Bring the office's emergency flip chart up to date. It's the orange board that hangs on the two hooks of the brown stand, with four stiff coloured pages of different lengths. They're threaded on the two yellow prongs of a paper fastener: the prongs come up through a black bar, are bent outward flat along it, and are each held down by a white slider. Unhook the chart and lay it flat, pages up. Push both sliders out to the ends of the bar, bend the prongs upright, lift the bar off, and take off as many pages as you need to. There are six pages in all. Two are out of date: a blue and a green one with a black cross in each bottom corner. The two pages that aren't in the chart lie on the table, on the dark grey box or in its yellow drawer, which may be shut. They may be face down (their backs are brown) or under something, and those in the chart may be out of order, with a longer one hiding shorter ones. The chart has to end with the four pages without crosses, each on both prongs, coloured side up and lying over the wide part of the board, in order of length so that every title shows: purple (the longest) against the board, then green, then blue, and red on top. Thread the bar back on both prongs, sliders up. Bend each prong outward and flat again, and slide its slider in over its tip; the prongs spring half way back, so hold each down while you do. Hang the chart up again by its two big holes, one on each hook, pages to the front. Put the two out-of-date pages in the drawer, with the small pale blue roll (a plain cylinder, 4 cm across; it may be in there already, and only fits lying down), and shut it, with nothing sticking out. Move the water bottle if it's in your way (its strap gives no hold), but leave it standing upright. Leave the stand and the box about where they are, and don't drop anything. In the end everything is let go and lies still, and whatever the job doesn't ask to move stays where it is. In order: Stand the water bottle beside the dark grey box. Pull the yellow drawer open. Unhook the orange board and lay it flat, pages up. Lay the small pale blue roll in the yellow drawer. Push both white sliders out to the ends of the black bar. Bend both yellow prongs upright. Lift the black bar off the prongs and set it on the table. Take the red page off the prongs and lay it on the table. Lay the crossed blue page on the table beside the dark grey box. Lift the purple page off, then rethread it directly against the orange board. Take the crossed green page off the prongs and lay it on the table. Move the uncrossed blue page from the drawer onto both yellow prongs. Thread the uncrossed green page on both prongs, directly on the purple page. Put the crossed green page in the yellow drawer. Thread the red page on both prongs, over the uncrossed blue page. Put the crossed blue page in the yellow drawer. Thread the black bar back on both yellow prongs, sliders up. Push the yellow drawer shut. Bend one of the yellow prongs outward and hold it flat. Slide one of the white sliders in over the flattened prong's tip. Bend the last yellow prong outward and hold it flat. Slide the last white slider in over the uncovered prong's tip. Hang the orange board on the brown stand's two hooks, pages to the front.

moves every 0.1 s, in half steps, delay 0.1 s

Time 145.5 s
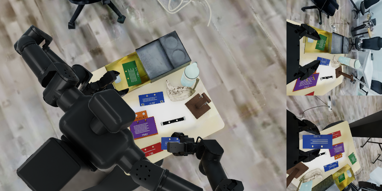C579 R542965281461591514501486599064e574841218 L478952361560571536553499415087e381863382

R526514452486490472490e487504471 L507496505488470511500
R522514453487488474490e487508474 L507496507488470511500
R522516453487488474490 L510496507487472512500
R508508473492494486490 L511498509487472509500
R496502490 L514500509488472508500e523532493
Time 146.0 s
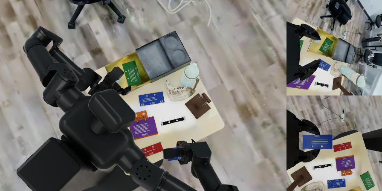C579 R550969269485599499488499599064e571842213 L478952362539582541574498432087e388870383

L511512509487470509500e522534491
L511516509486470508500
L511524512484470506500
L512528513483470505500
L512534513483470505500
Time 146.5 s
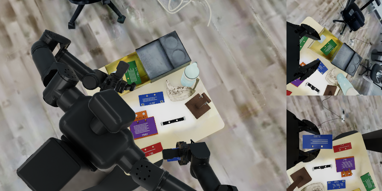C579 R550969269485599498488500599064e571842213 L481956364522590537589497455087e395878381

L514540512483468505500
L515546511483468505500
L516550512481468503500
L515552513481468503500
L515552513481468503500
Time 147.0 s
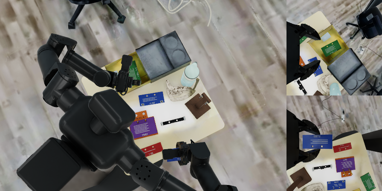C579 R550969268485599498488500599064e571842213 L484967367510596525598495482087e401884379

L516552512481470503500
L516552515483470502500
L509530510490482501500
L507526507491484502500
L510532505489480502500
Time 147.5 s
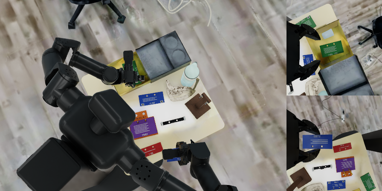C579 R550969268485599498488500599064e571842213 L487978369503599513600496505087e407889377

L510532507489480502500
L503520506493488501500
L504516504496490501500
L504518502494490500500e515498505
L506516503494490500500e514498506
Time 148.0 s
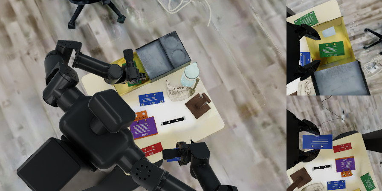C579 R550969268485599498488500599064e571842213 L490985369502600504598497519087e410891375

L502512509497492503500
L504510504496492501500
L506510503497494500500
L504510504497494500500
L503512500496494501500
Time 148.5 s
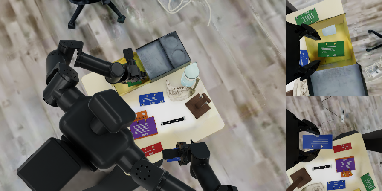C579 R550969268485599498488500599064e571842213 L490987371501600502597499524087e412891375

L501508501496494501500
L501504499
hold
hold
hold
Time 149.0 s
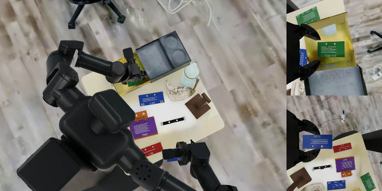C579 R550969268485599498488500599064e571842213 L491989371500600500596500527087e413892375

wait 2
L499512501
L497522503
L496522501
L496518498501498501500
L496514498
L497512500
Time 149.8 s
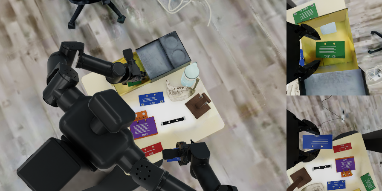C579 R550969268485599498488500599064e571842213 L490993371500600500596500528087e414893374

L499512501
L499512499
L499512499
L499510499
L499506499
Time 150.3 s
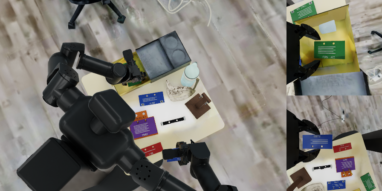C579 R550969268485599498488500599064e571842213 L490995372500600500596500528087e415894373

L499502499
hold
hold
L499502499500500500478
L499502499500500500478
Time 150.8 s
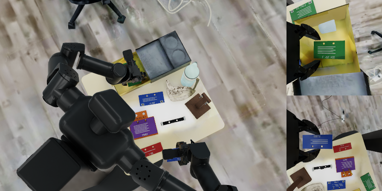C579 R550969268485599498488500599064e571842213 L490996371500600500596500528086e415894373

L499500499500500500482
L499500499500500500488
L499500499500500500488
L499500499500500500488
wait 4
L499478501
L499456501
L506446503
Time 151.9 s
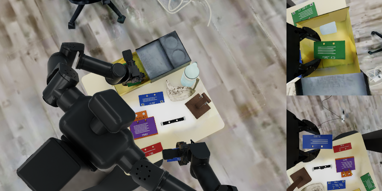C579 R550969268485599498488500599064e571842213 L489994371500600500596500528078e414893373

L508442506
L507448499501504499490
L507454493501508499490
L507468480499516499490
L504478475499522499490
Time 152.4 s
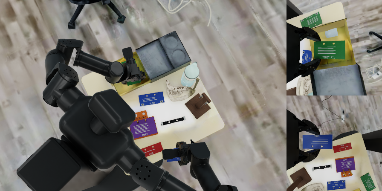C579 R550969268485599498488500599064e571842213 L490982369500600500597500524078e411890376

L503488470501522499490
L504492472501522499490
L503494465500526500490e511490512
L504492463500528500490e514490515
L505494455500532500490
